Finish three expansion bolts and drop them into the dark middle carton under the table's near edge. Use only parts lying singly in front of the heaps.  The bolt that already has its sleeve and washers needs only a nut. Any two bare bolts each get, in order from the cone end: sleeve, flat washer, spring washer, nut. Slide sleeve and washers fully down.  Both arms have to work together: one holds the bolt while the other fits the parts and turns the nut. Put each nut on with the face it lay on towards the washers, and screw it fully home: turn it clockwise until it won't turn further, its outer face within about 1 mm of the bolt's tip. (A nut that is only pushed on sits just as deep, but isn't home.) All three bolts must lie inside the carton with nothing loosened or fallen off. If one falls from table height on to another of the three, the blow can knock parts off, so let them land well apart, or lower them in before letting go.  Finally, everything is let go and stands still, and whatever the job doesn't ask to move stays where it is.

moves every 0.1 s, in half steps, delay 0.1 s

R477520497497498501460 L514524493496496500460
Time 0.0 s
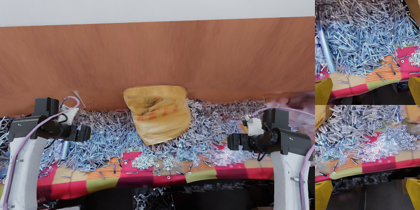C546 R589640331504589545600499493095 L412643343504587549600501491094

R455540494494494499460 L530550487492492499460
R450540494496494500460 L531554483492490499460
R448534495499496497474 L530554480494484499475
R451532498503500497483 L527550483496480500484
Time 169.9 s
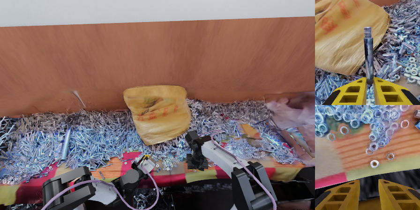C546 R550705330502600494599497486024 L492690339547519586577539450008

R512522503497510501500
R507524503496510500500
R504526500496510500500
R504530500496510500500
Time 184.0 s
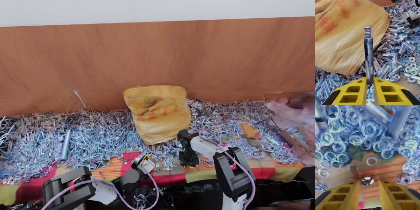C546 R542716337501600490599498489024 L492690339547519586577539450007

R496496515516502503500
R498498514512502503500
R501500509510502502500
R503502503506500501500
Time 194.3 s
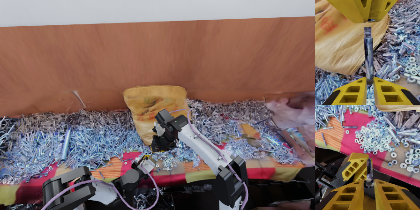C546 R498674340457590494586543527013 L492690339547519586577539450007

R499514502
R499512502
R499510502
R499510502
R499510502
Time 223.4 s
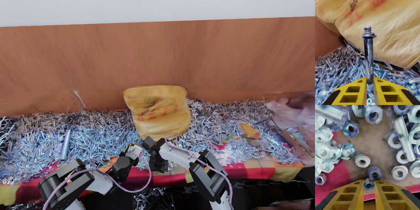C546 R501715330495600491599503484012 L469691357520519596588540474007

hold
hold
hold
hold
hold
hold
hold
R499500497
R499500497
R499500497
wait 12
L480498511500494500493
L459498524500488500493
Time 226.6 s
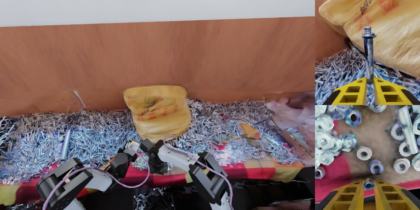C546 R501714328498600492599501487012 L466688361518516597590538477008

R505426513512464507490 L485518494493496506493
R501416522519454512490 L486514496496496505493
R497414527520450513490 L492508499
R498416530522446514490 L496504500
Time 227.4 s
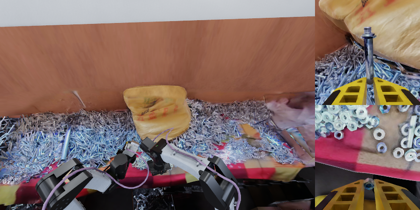C546 R500703324496600496595505531012 L464690360515519597589540478008

R499416532527444514490
R499416532527444514490
R499416532528444512490
R499414532527444514490
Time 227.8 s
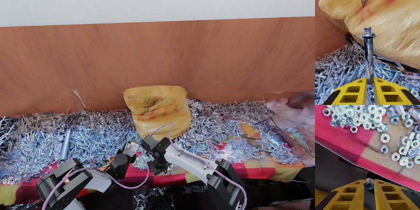C546 R500696324492600500583506556012 L464690360515519597589540478008

R498414534527444514490
R500414535527444514490
R503418543526444515490
R506424548526446515490
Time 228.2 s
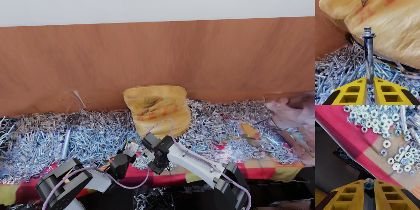C546 R500690324490599504563504577012 L464690360515519597589540478008

R509428554526446515490 L512502492500504500493
R510428559525446517490 L522500483500508500493
R509428556525446517490 L547500466500516500493
R506428553524446519490 L565500450500524500493
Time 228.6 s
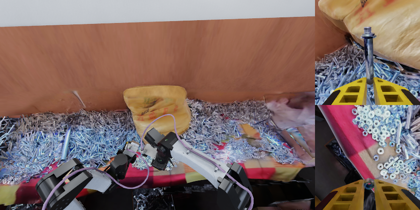C546 R501686327486599506540500592012 L466690359516519597589540477008

R503432545521458518490 L558500455500522500493
R503434543521460518490 L556496455501522498493
R505434544521460518490 L562492452502522496493
R506438542519464517490 L559492453502522496493
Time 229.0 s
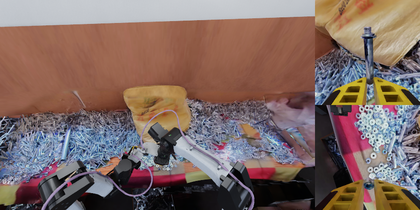C546 R501683331481598507519496598012 L475692352527520594585540466008

R507436544519462517490 L565490450502524496493
R507438544519460517490 L562490451502522496493
R507444540517464516490 L557490457502520496493
R509448541516460513490 L550490465502518496493
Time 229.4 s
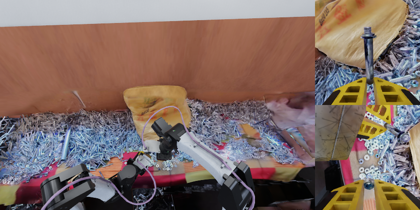C546 R502678334475597509500491600012 L485692344539520590580540456008

R510450543516454513490 L541490474502514496493
R507452544518450514490 L531490483502510496493
R508458543518446514490 L524490489502508496493
R503470529517444512490 L517490496
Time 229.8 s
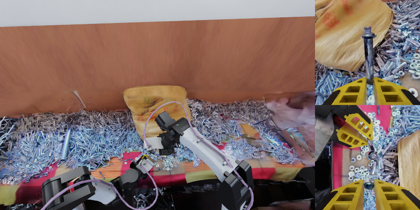C546 R503674338470595508479485597012 L489692340544520587577540451008

R498476521519444512490 L516490498
R494482513518444514490 L516490498
R493484510518444514490 L516490498
R492488509518444514490 L514492497
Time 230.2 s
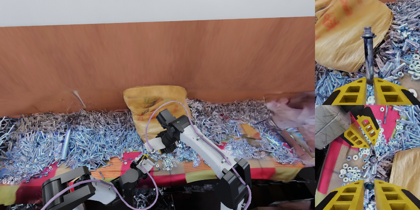C546 R502673338466594505453479586012 L490691340545520587578540451008

R492492509516446513490 L509498495
R496492514512460512490 L505500498
R494492513512460512490
R495490511514458513490
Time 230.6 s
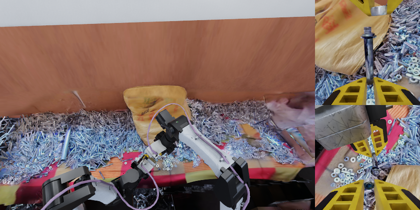C546 R501674336463593500434473570012 L491690340546519587577540451008

R495486511514462513490
R496484514512468514490
R498482514508480512490
R501482518506488511490
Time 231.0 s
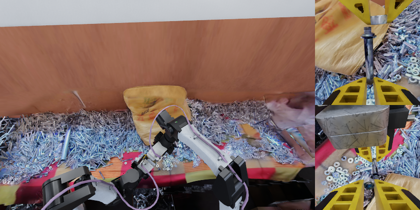C546 R500676335461592498423469556012 L491691340546519587577540450008

R502480520504496511490
R502480520505498509490
R502480520503500508490
R504480521503502508490
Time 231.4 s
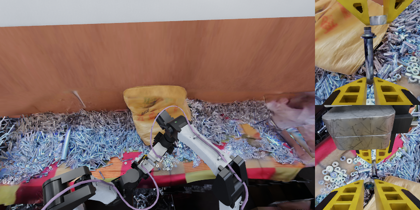C546 R500676335460592497421467552012 L491691340546520587577540450008

R504482517503502508490
R506488511502502505490
R502492505
R499492502
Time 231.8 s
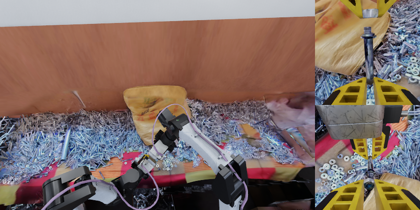C546 R500674337457590498422465552012 L492691340546519587577540450008

R499492502
R499494502
R500496500
hold
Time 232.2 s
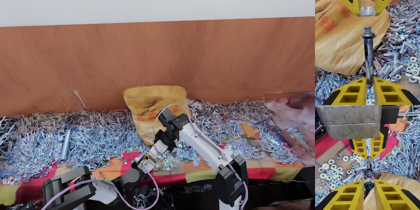C546 R500674338457590498422464552012 L492691340546519587577540450008

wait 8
R498502499
R496508500
R494512499
R491516501
R490518502
R492514503
R492512503
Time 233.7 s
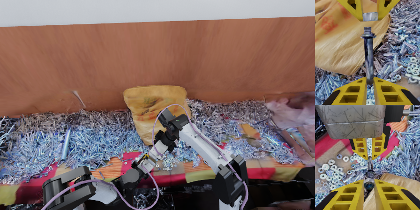C546 R500675338457590498422464552012 L492690340546519587577540450007

R492508503
R493506501
R493506501
R493506501
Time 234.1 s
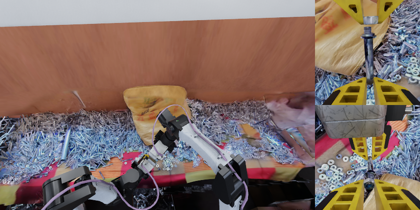C546 R500675338457590498422464552012 L492690340546519587577540450007

R496506500
R497508501
R499508502
R499506502
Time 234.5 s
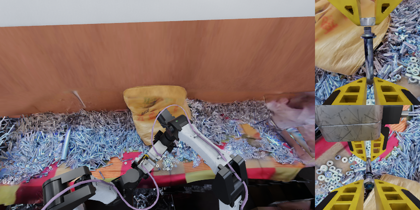C546 R499675338456590498423464552012 L492691340546519587577540450007

R501506503
R501504503
R501504503
R503504503
R503504503
R501504503
R501504503
R501504503
R501504503
R501506507
R502506510
R501506509
R499506506
R500504504
R501500503
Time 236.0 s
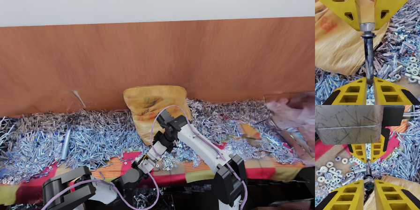C546 R498676337457590497422464552012 L492691340546519586577540450007

R501500503
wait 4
R498504504
R495510502
R497510503483536499490
R497510503464572498490
R499508502449602498490
R499506502441616496490 L502496501
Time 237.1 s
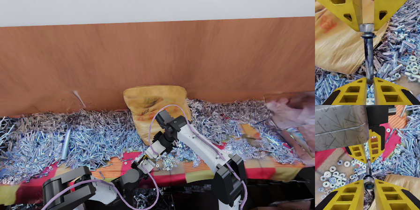C546 R498677337457590497433470568012 L491691340546520586577540450007

R499506502437624495490 L502496501
R499504502434628496490 L502494501
R499504502433630495490 L502496501
R499504502433632495490
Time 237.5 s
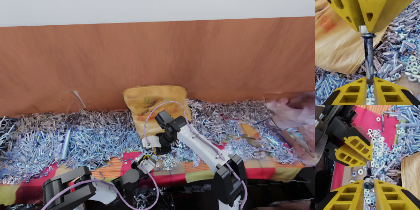C546 R497677338458591496481496598012 L491691340546520586577540450007

R499504502451596497490
R499504502468562497490
R501504503484532497490
R501504503492518499490
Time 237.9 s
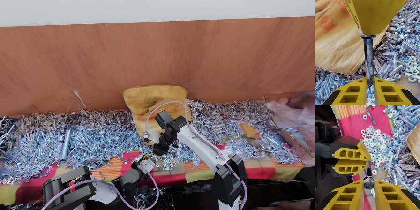C546 R496676339458590494525518595012 L491691340546520586577540450007

R501504503496510498490
R501504503498506499490
R501504503
hold
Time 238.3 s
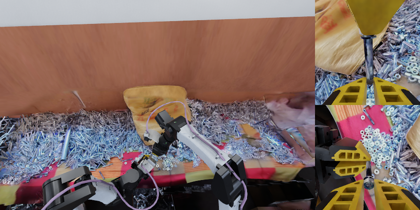C546 R496676339458590494531520593012 L491691340546520586577540450007

hold
hold
hold
hold
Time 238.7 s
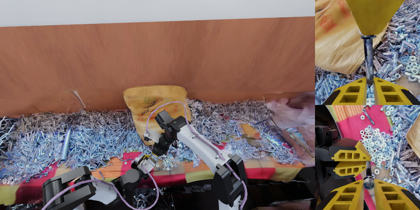C546 R496677339458590494531521593012 L491691340546520586577540450007

hold
L502496501
R499496502 L502496501
R502494501 L502496501
R502494501478542499490 L502496501
R502494501457584499490 L502496501
R500494500438620497490 L502496501
R500494500428638495490 L502496501
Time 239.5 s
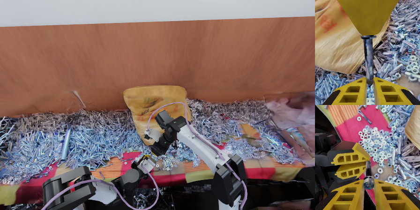C546 R496677339457590494549529582012 L491691340546520586577540450007

R500494500424648496490 L502496501
R500494500420654494490
R500494500417658495490 L502496501
R501494498415664496490 L500496500
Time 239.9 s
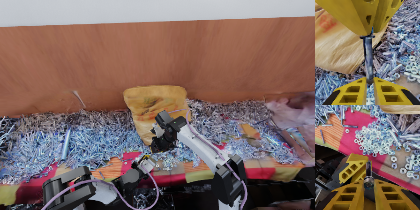C546 R497677340456590493586544524012 L492691340547520586577539449008

R498492499413666495490 L499496502
R498492499413670495490 L499496502
R498492499432630497490 L499496502
R499492497452590499490 L499496502
